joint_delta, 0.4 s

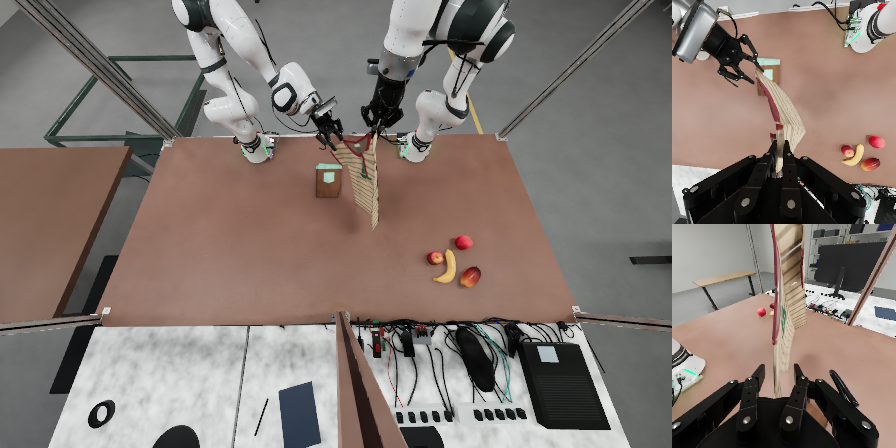R joints 14 -29 50 -150 -31 182 60, 234 7 350, 57 57 -59, 69 -72 -3, 50. L joints -36 -1 -12 -79 1 84 132, 377 124 556, 7 -8 -99, -1 100 -8, 12. Camera 877 -12 1040, -35 1 -94, 1 100 0

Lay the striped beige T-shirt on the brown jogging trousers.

R503498497510490496509499 L500500500500500500500488
